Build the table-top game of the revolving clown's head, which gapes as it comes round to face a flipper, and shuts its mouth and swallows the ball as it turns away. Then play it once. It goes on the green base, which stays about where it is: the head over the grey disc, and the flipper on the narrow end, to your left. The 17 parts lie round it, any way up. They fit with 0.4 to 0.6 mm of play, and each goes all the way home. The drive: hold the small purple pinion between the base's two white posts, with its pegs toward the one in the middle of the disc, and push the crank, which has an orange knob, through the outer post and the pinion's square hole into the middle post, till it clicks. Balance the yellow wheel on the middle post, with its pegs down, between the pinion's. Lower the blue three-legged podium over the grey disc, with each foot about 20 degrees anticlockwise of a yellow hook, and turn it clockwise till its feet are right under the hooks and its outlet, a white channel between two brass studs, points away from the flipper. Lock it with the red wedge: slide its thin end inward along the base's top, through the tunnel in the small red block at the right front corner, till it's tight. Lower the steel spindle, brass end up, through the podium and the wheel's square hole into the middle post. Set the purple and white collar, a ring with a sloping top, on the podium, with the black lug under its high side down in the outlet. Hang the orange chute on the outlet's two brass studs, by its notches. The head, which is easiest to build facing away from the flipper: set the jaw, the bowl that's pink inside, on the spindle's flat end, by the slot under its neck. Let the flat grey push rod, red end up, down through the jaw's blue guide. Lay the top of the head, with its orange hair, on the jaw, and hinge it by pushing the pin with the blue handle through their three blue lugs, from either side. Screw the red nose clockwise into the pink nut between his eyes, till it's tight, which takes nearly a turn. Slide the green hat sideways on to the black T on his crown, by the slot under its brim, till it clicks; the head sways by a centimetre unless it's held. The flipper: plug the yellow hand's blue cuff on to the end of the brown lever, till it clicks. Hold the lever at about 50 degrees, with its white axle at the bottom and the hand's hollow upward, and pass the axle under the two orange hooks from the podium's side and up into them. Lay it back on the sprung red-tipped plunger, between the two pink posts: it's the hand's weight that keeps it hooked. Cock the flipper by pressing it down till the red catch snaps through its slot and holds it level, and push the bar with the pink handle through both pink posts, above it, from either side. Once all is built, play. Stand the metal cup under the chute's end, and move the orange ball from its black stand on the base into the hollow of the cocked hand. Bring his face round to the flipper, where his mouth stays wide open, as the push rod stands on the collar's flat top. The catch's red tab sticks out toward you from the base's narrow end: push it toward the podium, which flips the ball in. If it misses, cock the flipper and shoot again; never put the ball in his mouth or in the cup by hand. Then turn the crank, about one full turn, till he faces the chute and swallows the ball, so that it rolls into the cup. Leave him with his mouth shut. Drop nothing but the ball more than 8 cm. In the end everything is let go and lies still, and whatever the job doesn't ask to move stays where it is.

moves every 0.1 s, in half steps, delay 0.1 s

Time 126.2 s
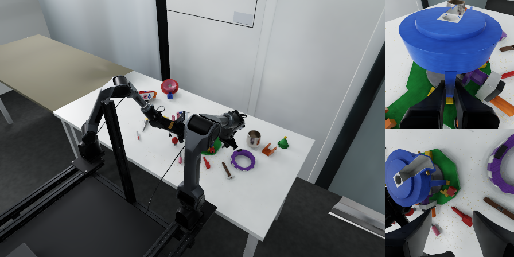C539 R530704479482590540564541435059 L503723510585552501501500400012

L497492506500506496490
L499494508500506496490
L501496506500504496490
L506502499
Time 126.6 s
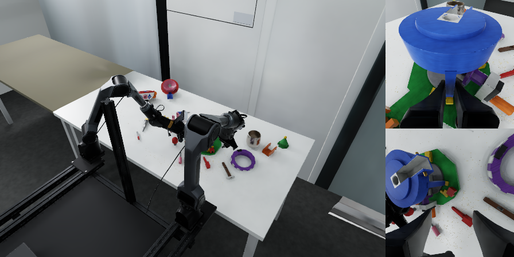C539 R530704479482590540564541435059 L502722511586551499499499400012

L509506495500498496490
L509506493502496496490
L507510491
L500514496
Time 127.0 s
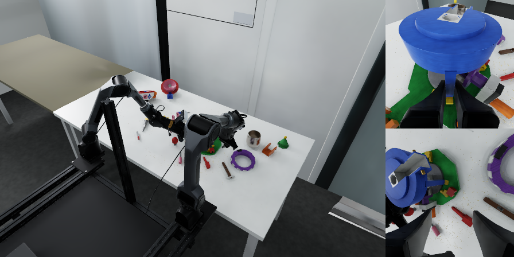C539 R530704479482590540564541435059 L503721510587550501502499400012

L498516504
L499516508500504500490
L501516510500506500490
L505512509502510500490
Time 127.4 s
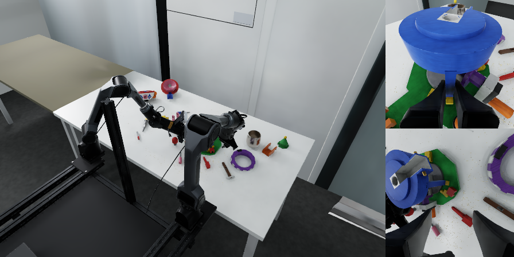C539 R530704479482590540564541435059 L502722510586550500501499400012

L507510507502512500490
L509506507502514498490
L507506507500514498490
L507506507500516498490
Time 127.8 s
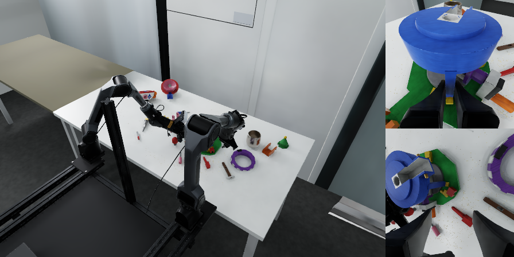C539 R530704479482590540564541435059 L502723510586551495495500400012

L507504507500516498490
L507504507500516498490
L507504507500516498490
L507506509500516498490
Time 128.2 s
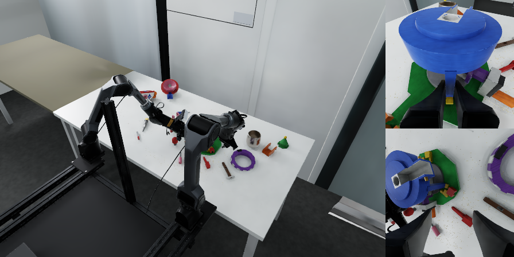C539 R530704479482590540564541435059 L503722511586550489487500401012

L507506509500516498490
L507506507500518498490
L505506507500518500490
L505506509502518498490
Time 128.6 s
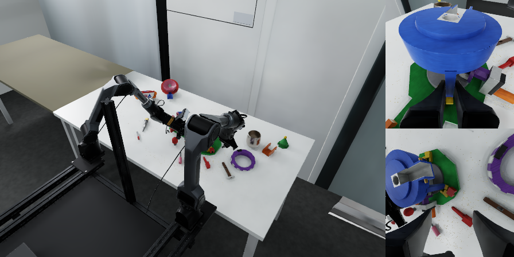C539 R530704479482590540564541435059 L503722512585550482481497402012

L505506509506520499490
L507506509506522497490
L507506509506522497490
L507506509506522497490
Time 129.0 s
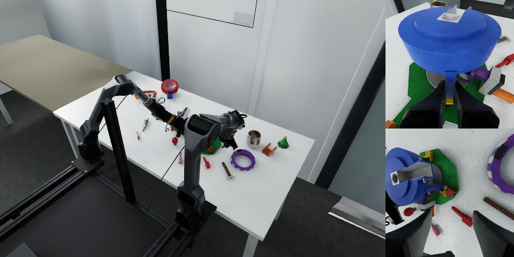C539 R530704479482590540564541435059 L503722514583550475474496404012

L505506507508524497490
L505506507508524497490
L505506505508524497490
L504506502506520497490
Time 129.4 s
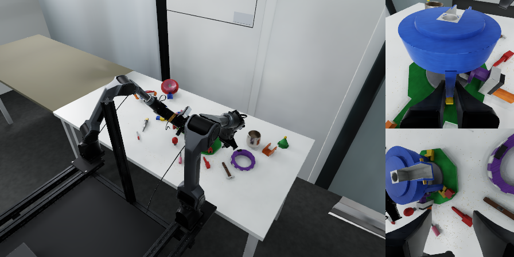C539 R530704479482590540564541435059 L504722515581550469466496406012

L502506498506514497490
L500508498506510497490
L500508498507510495490
L500508498507510495490
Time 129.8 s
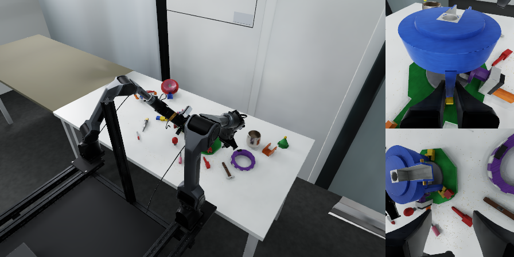C539 R530704479482590540564541435059 L504722516580550467464496407012

L500506496506510497490
L500506498506506499490
L500504500506504499490
L500504498
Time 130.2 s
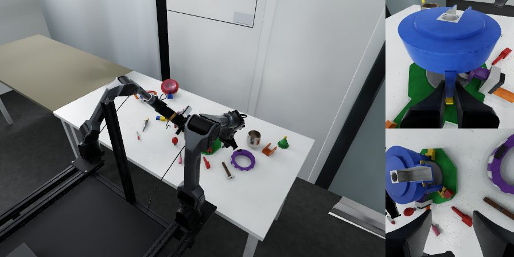C539 R530704479482590540564541435059 L504722516580549466461498408012

hold
L500504498
hold
hold
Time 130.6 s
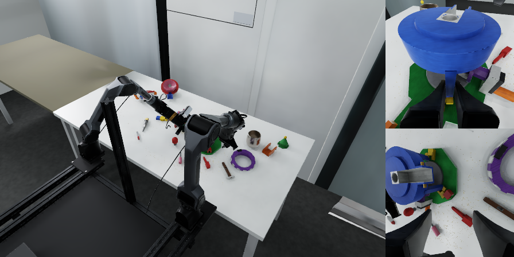C539 R530704479482590540564541435059 L505722516580549466461500408012

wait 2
L499502494498496500490
L499502490498492500490
L497504488498488502490
L496502485496484504490
L497498490492484503490
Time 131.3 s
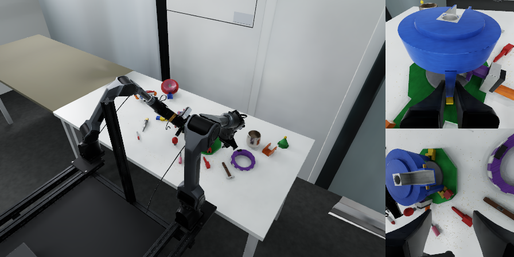C539 R530704479482590540564541435059 L504723515581550469462504408012

L497498492490488503490
L497498494489490505490
L499498494487492505490
L499498494487492505490
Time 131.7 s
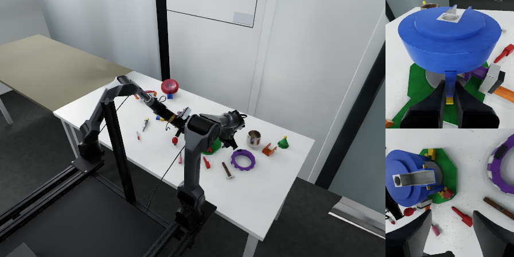C539 R530704479482590540564541435059 L504723515582550471463505407012

L499498494487492505490
L499500494489492505490
L498500496492494503490
L498500496494496501490
L498502498
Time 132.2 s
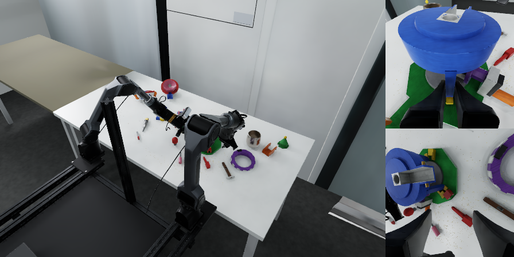C539 R530704479482590540564541435059 L504723514582550472467501406012

L498502498
L498502498
L498502498
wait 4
L500504502500502502490
L502504504
L498506502502502500490
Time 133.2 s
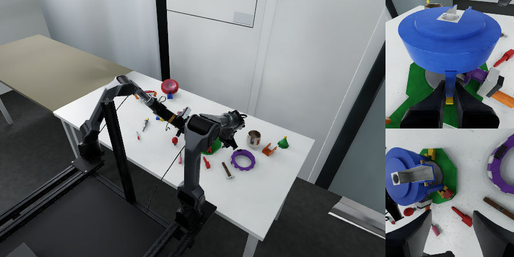C539 R530704479482590540564541435059 L504723514582549472468499405012

L496506502504502496490
L498508502504504496490
L498512500504506498490
L502510502500508502490
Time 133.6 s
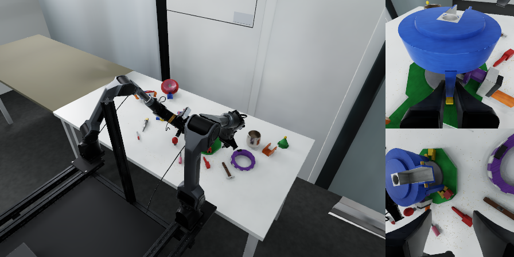C539 R530704479482590540564541435059 L504723514583548471467501406012

L505508507499508506490
L505504509499508508490
L503502510499506510490
L499504506501504506490
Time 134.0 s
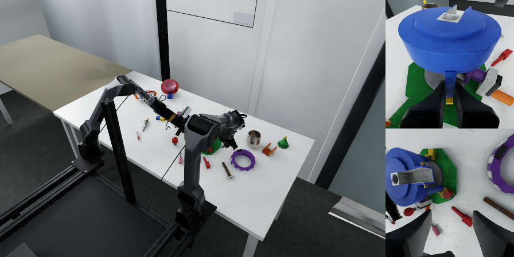C539 R530704479482590540564541435059 L504722515580550468464498407012

L496506504
L498512498504500498490
L499514494507498495490
L499514494507500495490
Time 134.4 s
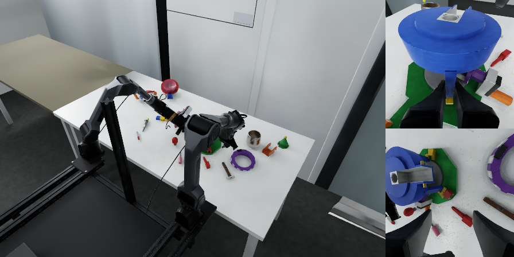C539 R530704479482590540564541435059 L504722514581550468464498407012

L502514498504498496490
L506512499504498496490
L506512503504502498490
L503510508502508502490
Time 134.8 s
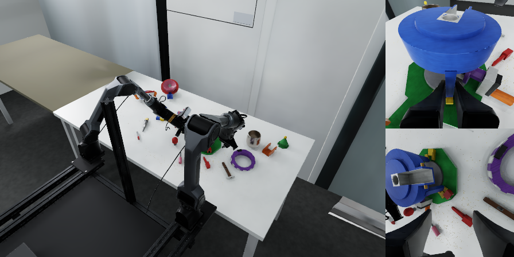C539 R530704479482590540564541435059 L504723514582548470465501406012

L503508510502512504490
L503506512502514504490
L503508508502512504490
L502508504504508502490
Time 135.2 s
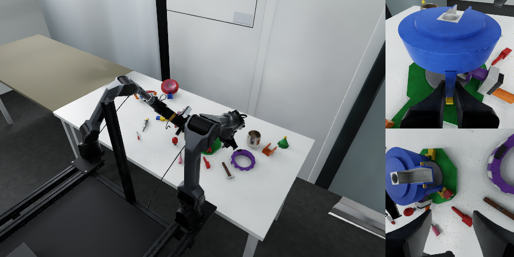C539 R530704479482590540564541435059 L504723516580549466462498408012

L500508502504506500490
L500506500504506498490
L500506500504506498490
L500508500504506498490
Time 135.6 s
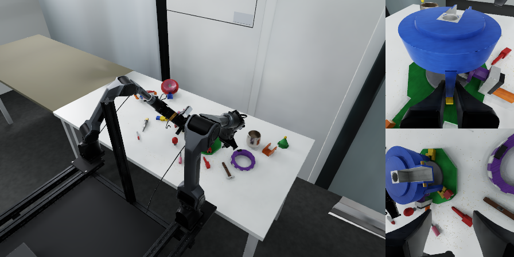C539 R530704479482590540564541435059 L504723516580550465461497408012

L500506500504504498490
L500504500504504498490
hold
hold
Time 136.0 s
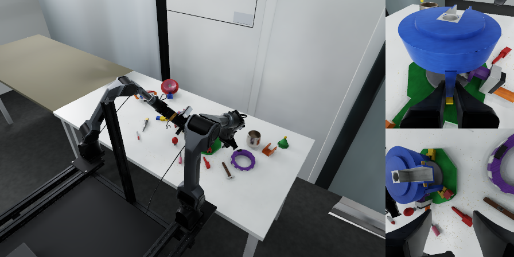C539 R530704479482590540564541435059 L505723516579549464460497408012

L498502496504498500490
L499502490504492500490
L497502488506486501490
L496502485504482502490
L495504489498484504490
L497508492496490504490
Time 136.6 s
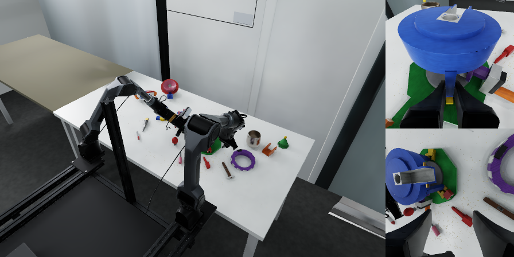C539 R530704479482590540564541435059 L504724515582550471465502406012

L499506494496492504490
L499506494496494504490
L497506494495494505490
L497506494495494505490
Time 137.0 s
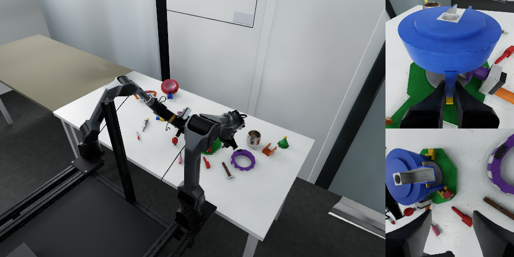C539 R530704479482590540564541435059 L504724515582550471466502406012

L497506494495494505490
L497506494495494505490
L497506494496494504490
L499506494496496504490
